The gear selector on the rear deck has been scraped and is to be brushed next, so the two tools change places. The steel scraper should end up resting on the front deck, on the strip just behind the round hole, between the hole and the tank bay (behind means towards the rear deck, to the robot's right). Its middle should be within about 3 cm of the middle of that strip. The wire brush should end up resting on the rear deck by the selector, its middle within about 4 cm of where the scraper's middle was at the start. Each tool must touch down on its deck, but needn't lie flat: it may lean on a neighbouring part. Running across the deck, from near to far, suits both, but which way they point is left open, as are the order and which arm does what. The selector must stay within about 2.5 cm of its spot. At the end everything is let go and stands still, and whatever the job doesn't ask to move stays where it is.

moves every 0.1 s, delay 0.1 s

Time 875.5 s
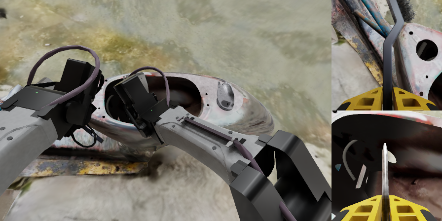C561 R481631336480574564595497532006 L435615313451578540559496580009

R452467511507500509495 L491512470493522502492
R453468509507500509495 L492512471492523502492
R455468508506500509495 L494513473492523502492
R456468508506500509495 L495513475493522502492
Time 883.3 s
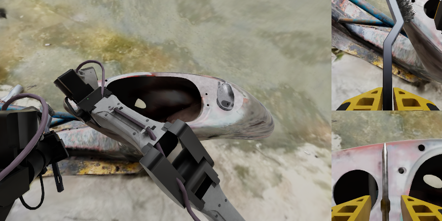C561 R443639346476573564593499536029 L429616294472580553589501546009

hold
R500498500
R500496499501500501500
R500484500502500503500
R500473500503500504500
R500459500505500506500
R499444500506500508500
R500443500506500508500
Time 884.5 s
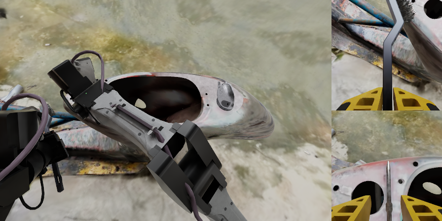C561 R442627347471568567593503536029 L429616294472580553589501546009

R534461500502504502500
R542465499501505502500
R536470497501504501500
R536471496501504502506 L503500501
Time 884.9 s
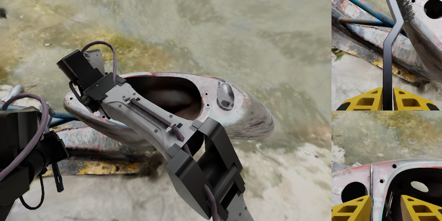C561 R452620348474568569595503532029 L429616294472580553589501546009

R538472493501504502506 L506501502501501500492
R538473493501503501500 L507500503
R540471494501504502500 L520501506501503500492
R542471493501504502500 L531502510501505500492
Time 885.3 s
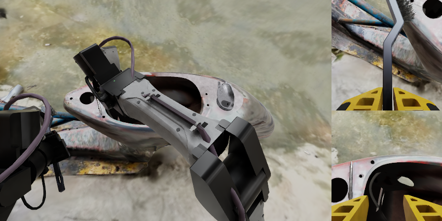C561 R464617348478569569596503528035 L430616295472580553589501545009

R541474491501504502500 L535501512502505499492
R541476490501503501505 L535499514503504499492
R541478488500503501505 L537496517505504499492
R542479488500503501500 L540496518505504499492
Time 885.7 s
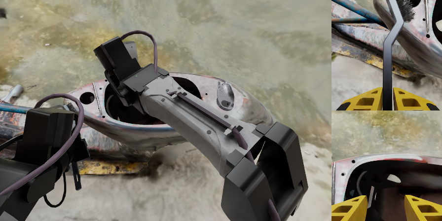C561 R477612347482570569597503522038 L442619297477581554593502537009

R530482489 L527496512504502499492
R531484488501502501500 L527496512504502499492
R535487486500502500500 L531496514504503499492
R540486485499502500500 L539497517504504498492
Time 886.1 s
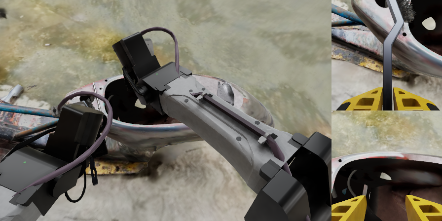C561 R487610346485571569598503519039 L453619301480580557595502532009

R544483486500503500500 L540499516503504498492
R544483484500503501500 L541499516504505498492
R540486484500502500500 L537499515504504499492
R540488483500502500506 L537499514503505499492
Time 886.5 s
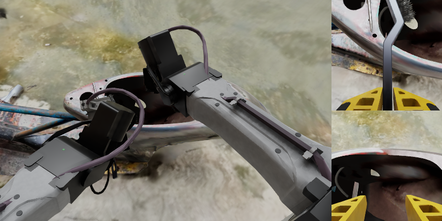C561 R501607344489572569599503514039 L466621305485579559597501524009

R541490482500502500506 L538500514503505499492
R539491482499502500500 L536499514503504498492
R539491481499502500500 L537500513503505498492
R539492481499501500500 L538501514503505498492
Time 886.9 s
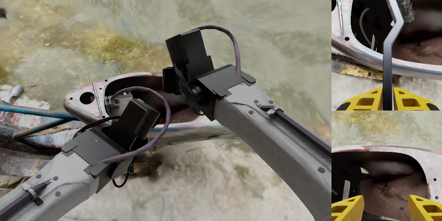C561 R514604341492573568600502509045 L478622309489579561598500518009

R535494481499501500500 L535501512503505499492
R536494481500501500500 L535502512503505499492
R537495480500501500500 L536502513503505499492
R533496481 L532501512502504499492
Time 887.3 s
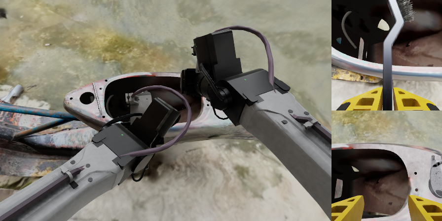C561 R527603338495573568600502505045 L489624313493578562599499512009

R533495480499500500505 L533502511502505499492
R534497479499500500505 L535502511502505498492
R528498481 L531502509502504498492
R529498480499500500500 L531503509502505499492
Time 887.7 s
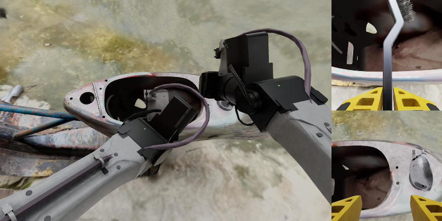C561 R539601335499574567600501501049 L499626316497577563600499507009

R531499479499500500500 L534504510502505499492
R525500481 L529502509502505499492
R526499481500500500500 L530504508502505499492
R529501479499499500500 L532504510502506499492
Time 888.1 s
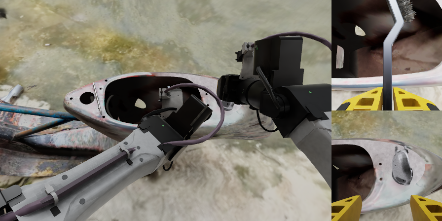C561 R550600332501574567600500497049 L507627319500577564600498502009

R522502481 L527503508501505499492
R521501482499499500500 L527505506501506500492
R523501481 L530505507501507500492
R529502479499500501505 L535506508501508500492
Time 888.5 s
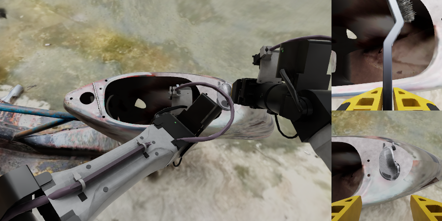C561 R560600328504576565600500495049 L515629322503576565600497500009

R529501478499499500505 L535507507500508500492
R524501479499498500500 L533507506500508499492
R522501480500498500500 L532506506500508499492
R520501482 L530506504500508499492
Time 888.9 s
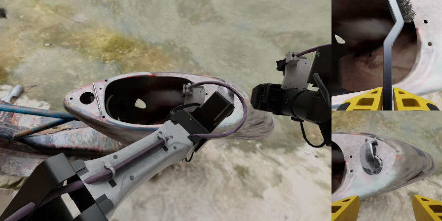C561 R573600324507577564600499491053 L523631325506575565600497495009

R517502482500498501500 L529506504500508499492
R508503486500497501500 L522505501500506499492
R505502487500497501500 L521505501500506499492
R504502488 L520504501500506500492
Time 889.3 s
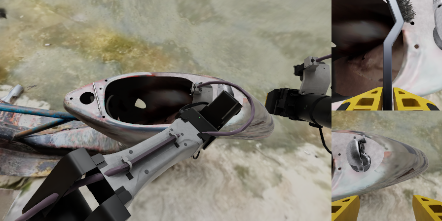C561 R580600321508577563599499489053 L529632327509575565600496491009

R505502488 L519504501500506500492
R503501489 L518505500499506500492
R502501490500498501500 L516505499499505500492
R501501490 L515505499499505500492
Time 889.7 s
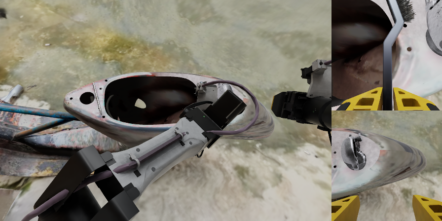C561 R584600319507577563599499489053 L532633328510574566599496489009

R500500492 L513505497499505500492
R501499493 L513506497499505500492
R501500492 L513505498499505500492
R500499493501499501500 L513505498499505500492
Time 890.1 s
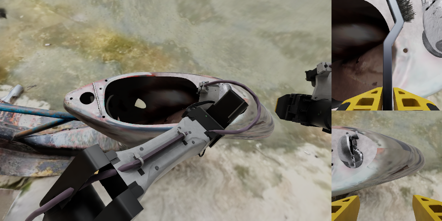C561 R587601317508578562599499489053 L534633329511574566599496488009

R497499495 L512504497499505500492
R495499496 L510504497499504500492
R495499496 L510504497499504500492
R495499496 L509504496499504500492
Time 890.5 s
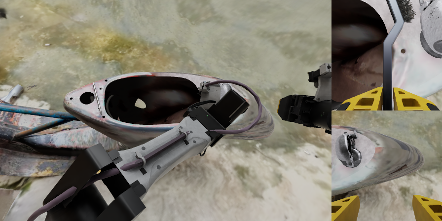C561 R587601317508578562599499489053 L535633329512574566599496488009

R495499496 L507504496499503500492
R495499496 L505502498
R496500496 L502501500
R497502496
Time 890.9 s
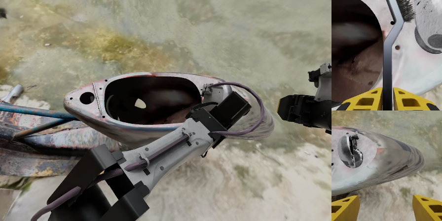C561 R587600317507577563599500490053 L537634328513575565599496485009

R498503497
R499503499
hold
hold
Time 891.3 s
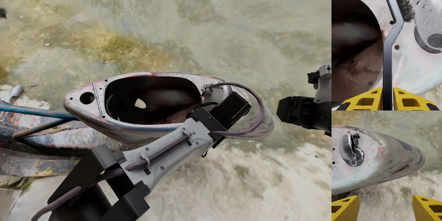C561 R586600316506577563600500490053 L537635328513575565599496484009

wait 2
L500501502
L501502503
L502509507499500502492
L503516510497500503492
L502520512496500504492
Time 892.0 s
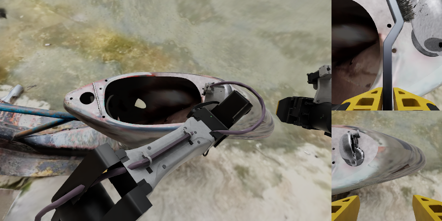C561 R586601316506577563600500490053 L539635329514575565599495484009

L500521510496500505492
L498515508497500503492
L496511506498500503492
L495510504498499503492
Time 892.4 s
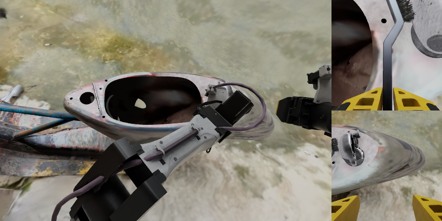C561 R586601316506577563600500490053 L541641331512577563599498483009

L495509503498499503492
L493512502497499503492
L493512501497499503492
L493510501498499502492
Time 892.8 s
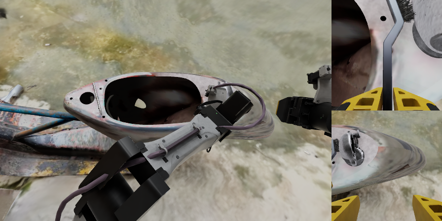C561 R586601316506577563600500490053 L541643332511578561599499483009

L493509501498499502492
L493509501498499502492
L493509501498499502492
L493508501498499502492
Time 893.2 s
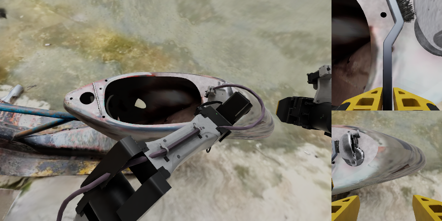C561 R586601316506577563600500490053 L541644332510579561599500483009

L493506502
L494505502
L494505502
L493505501
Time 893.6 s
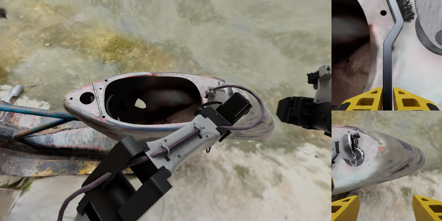C561 R586601316506577563600500490053 L541645332510579561599500483009

L494504501
L496503501
L497503500
L497503500
L497503500
L497502500
L497502500
L497502500
L497502500
L497502500
L497502500
L497502500
L498502500
L497501500
L497500500
L496499500
L496498500
L495499500
L494500500
L493501499
L492502499
L492502499
L492502499
L493502499
